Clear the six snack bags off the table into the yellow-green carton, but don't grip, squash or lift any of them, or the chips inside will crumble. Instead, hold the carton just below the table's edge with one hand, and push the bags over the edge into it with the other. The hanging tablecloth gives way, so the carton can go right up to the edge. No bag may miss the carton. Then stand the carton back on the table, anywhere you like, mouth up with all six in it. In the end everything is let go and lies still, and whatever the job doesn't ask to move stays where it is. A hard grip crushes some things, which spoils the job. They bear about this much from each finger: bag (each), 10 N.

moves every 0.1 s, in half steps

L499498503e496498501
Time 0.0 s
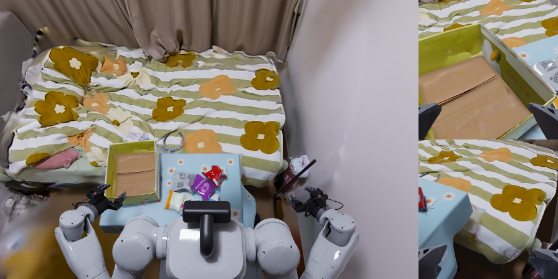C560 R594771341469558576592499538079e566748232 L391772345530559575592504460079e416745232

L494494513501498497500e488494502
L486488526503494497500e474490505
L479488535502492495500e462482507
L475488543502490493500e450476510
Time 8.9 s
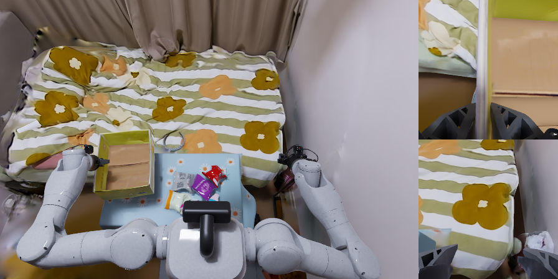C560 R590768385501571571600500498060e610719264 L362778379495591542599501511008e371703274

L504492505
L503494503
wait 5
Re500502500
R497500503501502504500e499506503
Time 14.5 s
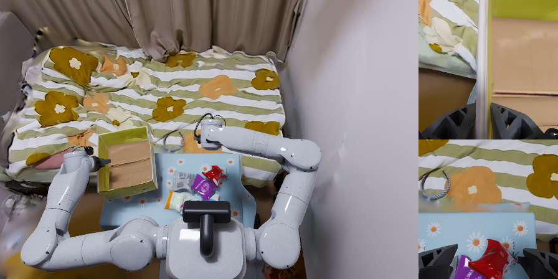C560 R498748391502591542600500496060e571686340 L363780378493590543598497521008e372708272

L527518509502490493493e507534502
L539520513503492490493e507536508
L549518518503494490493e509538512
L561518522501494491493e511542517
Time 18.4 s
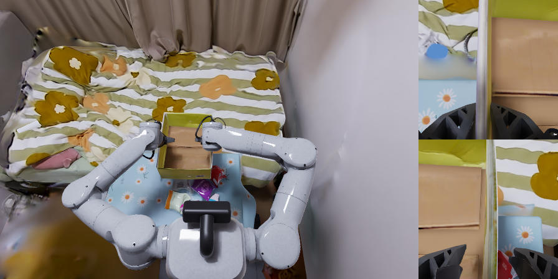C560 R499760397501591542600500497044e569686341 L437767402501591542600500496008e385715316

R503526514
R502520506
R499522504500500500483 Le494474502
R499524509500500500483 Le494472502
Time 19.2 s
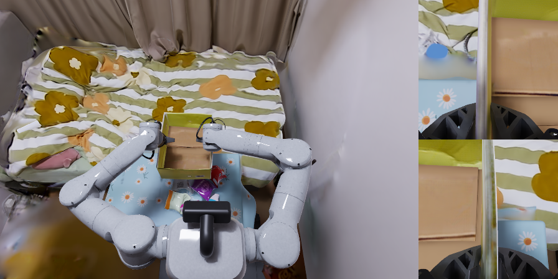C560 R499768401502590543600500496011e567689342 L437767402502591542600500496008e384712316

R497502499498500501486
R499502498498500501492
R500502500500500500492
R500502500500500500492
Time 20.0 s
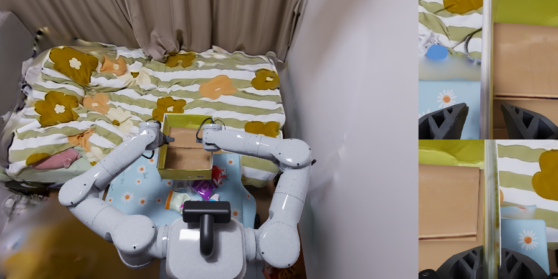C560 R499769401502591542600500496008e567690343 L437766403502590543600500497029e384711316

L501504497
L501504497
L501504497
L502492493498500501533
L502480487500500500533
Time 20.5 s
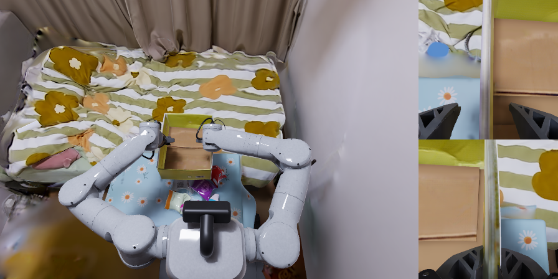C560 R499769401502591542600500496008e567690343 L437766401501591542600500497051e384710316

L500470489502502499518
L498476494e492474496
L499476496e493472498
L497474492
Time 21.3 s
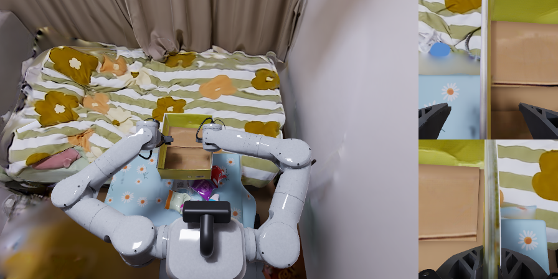C560 R499769401502591542600500496008e567689343 L437758397502591542600500496061e381705314

L499482496e495476498
L499486498e496476499
L497488499
L499488496
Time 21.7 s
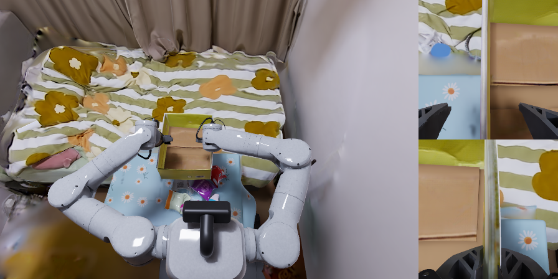C560 R499769401502591542600500496008e567689343 L437755397502591542600500496061e381702314

L499488496
L499488498
L499488498
L499488498e497478499
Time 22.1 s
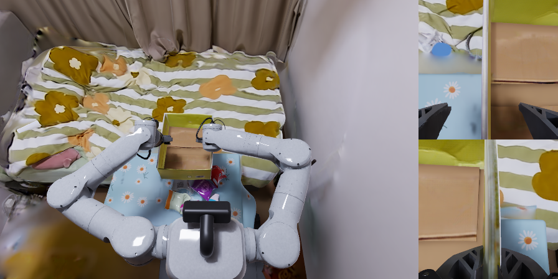C560 R499769401502591542600500496008e567689343 L437754396502591542600500496061e380701313

L499488498e497476499
L497488499
L499490498
L499490498
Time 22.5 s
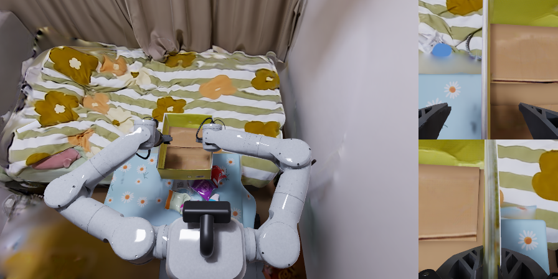C560 R499769401502591542600500496008e567689343 L437752395502591542600500496061e380698313

L499490498
L499490498
L499490498
L499488498e499480498
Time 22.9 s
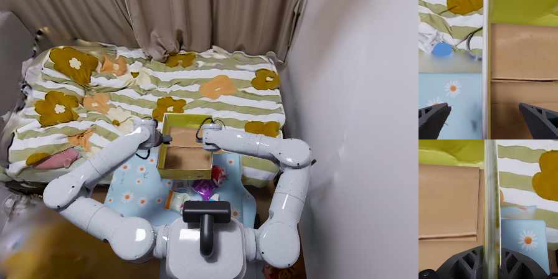C560 R499769401502591542600500496008e567689343 L437751395502591542600500496061e380697312

L499488498e499478496
L497492499
hold
hold
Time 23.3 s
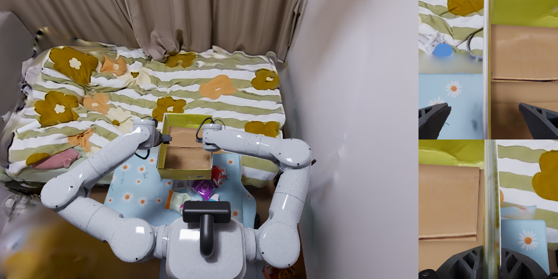C560 R499769401502591542600500496008e567689342 L437750394501591542600500496061e380695312

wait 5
R506500504e506502498
R519500512503500503492e519504493
R539500520504498505492e539506486
R562502524505498507492e555510476
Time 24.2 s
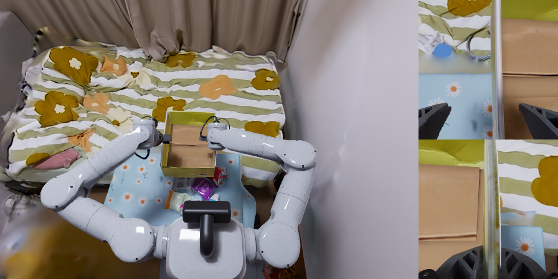C560 R504768404499589545600503497008e573690340 L437750394502591543600500496061e379695312

R581502528507498506492e569512466
R599502528507498506492e577514455
R614502520507498508492e586516443
R629504510507500506492e591516428
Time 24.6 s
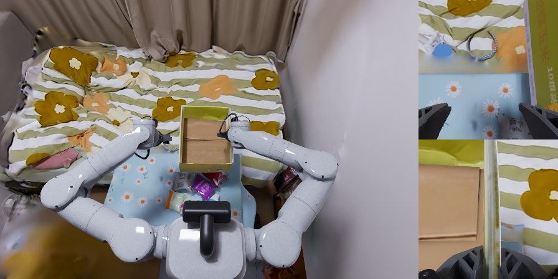C560 R521767410494586550600507500008e587692332 L437750394502591543600500496061e379695312

R641508495506500504492e589518417
R648510480e586516403
R654512461502500499492e578514393
R655514446e568512384
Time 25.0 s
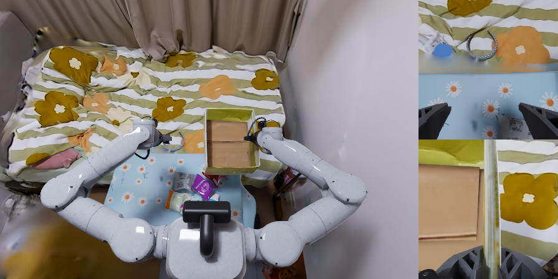C560 R555768406492584554600508503008e605695310 L437750394502591543600500496061e379695312

R650518426497502497492e557510377
R645520413494504496492e544508375
R633520403492504496492e531504376
R622520396490504495492e519500382
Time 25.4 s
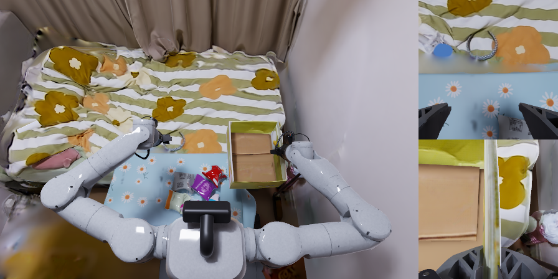C560 R584771388496586551600504502008e614697285 L437750394502591543600500496061e379695312

R606518393490506495492e509498390
R588516398488506496492e500496402
R571516404489506498492e495498417
R555510423491506499492e492498433
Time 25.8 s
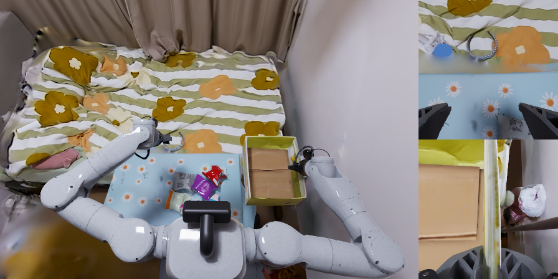C560 R602774369500589545600501498008e614696266 L437750394502591543600500496061e379695312

R538508439491504499492e493498451
R519506463e494498472
R505504483e498498488
R499504492
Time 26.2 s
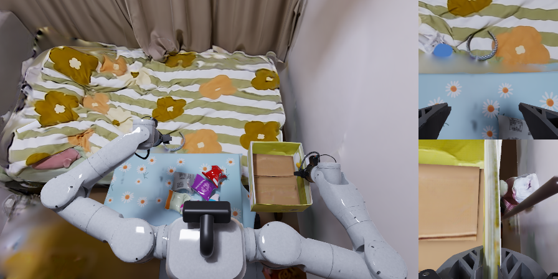C560 R606774363502590543600500497008e613696260 L437750394502591543600500496061e379695312

R497504497
R497504497
R499504496
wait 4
R504508505499502498492e501498508
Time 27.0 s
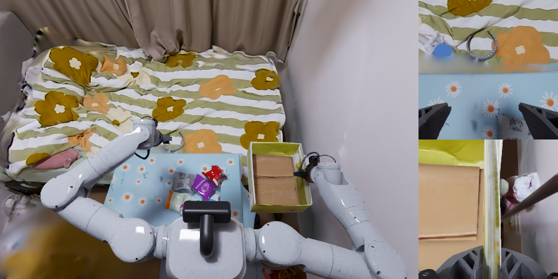C560 R606775362501591542600500496008e613696262 L437750394502591543600500496061e379695312

R511532517e505496530
R519566534497504499492e509498559
R525602540496504499492e509506584
R521636541e504522599
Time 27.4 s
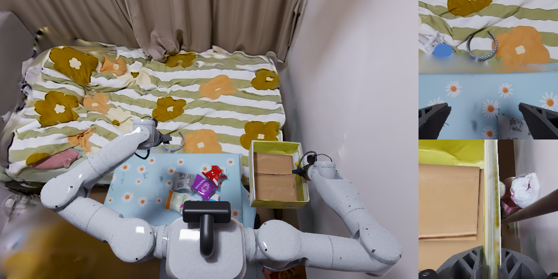C560 R610790371503590543600500494008e614697273 L437750394502591543600500496061e379695312

R513664529496502499492e495544604
R500684511e485564599
R488692490495498498492e476582585
R475684473496496499492e468590565
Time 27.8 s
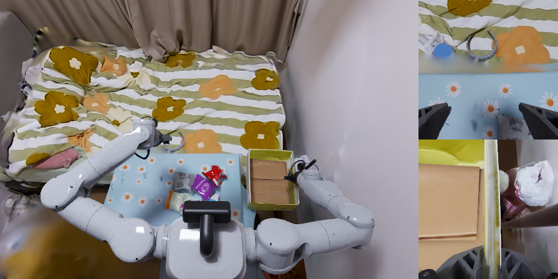C560 R609825375503590543600499494008e611709292 L437750394502591543600500496061e379695312

R467662457496496501492e465586543
R471624455e470570524
R481576466498498501492e481544511
R493530486e491518503
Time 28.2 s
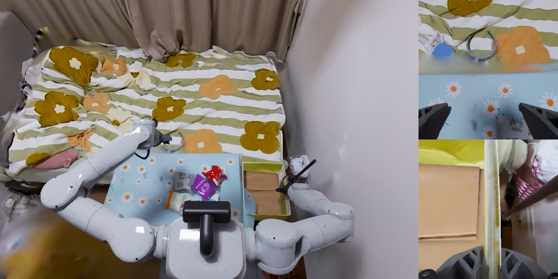C560 R604846368502591542600500496008e606722297 L437750394502591543600500496061e380695312

R501506497
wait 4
L503502503e501500504
L509506507e505498507
L518514515504504499500e507498512
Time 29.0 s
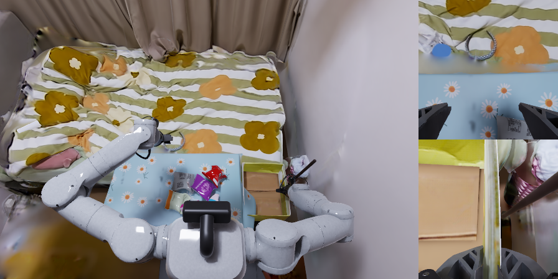C560 R605847368502591542600500496008e606722297 L438751395502590543600500496061e380695313

L525522521506508500500e509496514
L532530523504510501500e512494521
L539536526506514500500e516494526
L544540528509518501500e518492527
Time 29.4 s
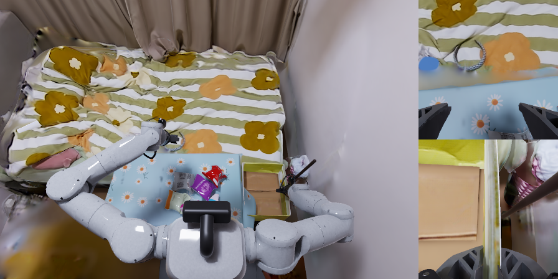C560 R605847368502591542600500496008e606722297 L446757401507587548599499486061e383694317

L548546527509520501500e522490530
L552550526510526503500e525488533
L552556519508530505500e527486533
L552560513509534507500e529484534
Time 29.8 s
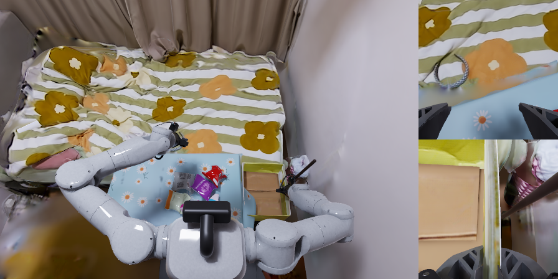C560 R605847368502591542600500496008e606722297 L458767406517584552594503465061e388691324

L547562506508540510500e531482533
L542568493504544511500e533480531
L534570483503546514500e534480530
L521574471500548517500e534478528
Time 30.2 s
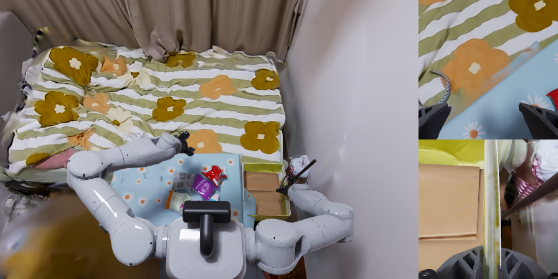C560 R605847368502591542600500496008e606722297 L468780403528583548576511436061e395687330

L507576461496550518500e535478526
L489576453493552522500e534476524
L472574446490552525500e535476521
L455568442486548526500e535476519
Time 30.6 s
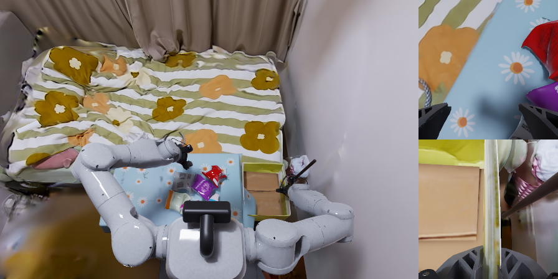C560 R605847368502591542600500496008e606722297 L467796392531590530543515411061e402683335

L438562442484544527500e531478516
L427552446483542530500e531480514
L420542450483538530500e528480513
L418530457484532527500e525482510
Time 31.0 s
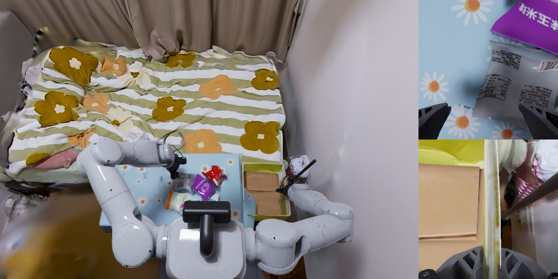C560 R605847368502591542600500496008e606722297 L453806379518598510511508401061e408679338

L421520465486526524500e522484507
L433512473488520519500e517486505
L449506482493514515500e512490504
L468502493497508510500e507494502
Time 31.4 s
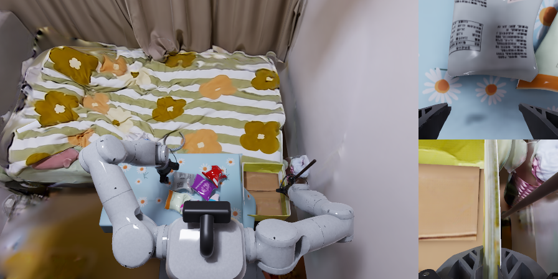C560 R605847368502591542600500496008e606722297 L440809374506600500497501400061e411676339

L487500500e504498501
hold
hold
hold
hold
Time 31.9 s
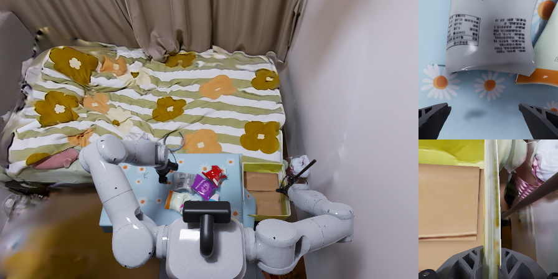C560 R605847368502591542600500496008e606722297 L439809374505600500496500400061e411676339

hold
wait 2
L500512500
L500524500
L501532497
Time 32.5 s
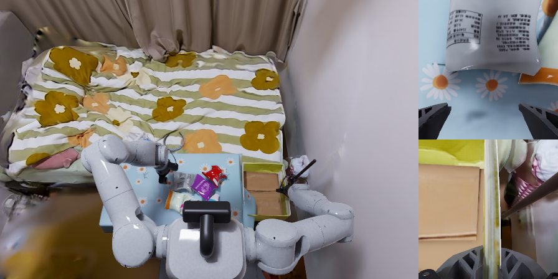C560 R605847368502591542600500496008e606722297 L439811374505600500496501400061e412678340

L503524497
L503524497
L502528499
L502530499
